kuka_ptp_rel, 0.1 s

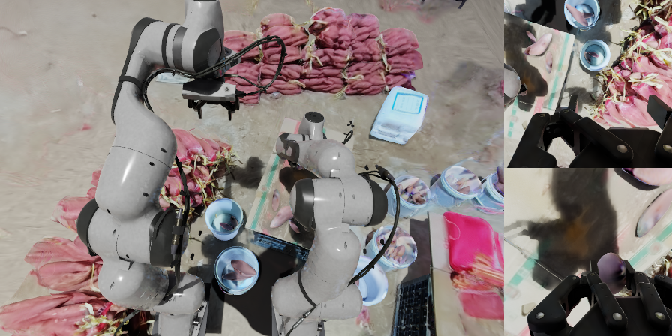R joints 0 17 -2 -120 1 138 -28, 588 -240 490, 2 1 -100, -42 91 0, 37. L joints -4 -2 -10 -78 -2 71 -15, 473 99 918, -8 0 -100, 0 100 0, 89. Camera -106 -26 1547, 54 0 -84, 4 -100 2

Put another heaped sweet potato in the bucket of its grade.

R: PTP_REL {A1 0.62, A2 1.04, A3 0.68, A4 0.33, A5 0.23, A6 0.23, A7 1.95}
R: GRIP(0.0)
